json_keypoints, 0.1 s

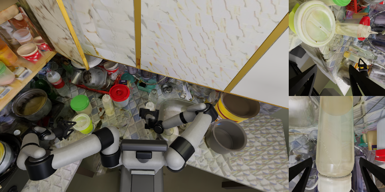R 361 -41 177, 78 -8 -62, 10 100 -1, 89. L 193 446 248, 58 -47 -66, 52 -41 75, 59. Camera -149 10 1167, 54 -1 -84, 1 -100 2
{"right": {"points": [266.8, -31.8, 251.2, 355.5, -95.7, 177.6, 366.0, 12.8, 176.8]}, "left": {"points": [123.3, 502.8, 327.7, 213.6, 430.1, 277.5, 172.6, 462.5, 218.6]}}

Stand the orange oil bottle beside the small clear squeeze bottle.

{"right": {"points": [272.4, -32.2, 246.2, 360.5, -96.6, 172.0, 371.7, 12.8, 171.8]}, "left": {"points": [123.3, 502.9, 327.5, 214.1, 430.0, 278.0, 172.3, 462.9, 217.9]}}
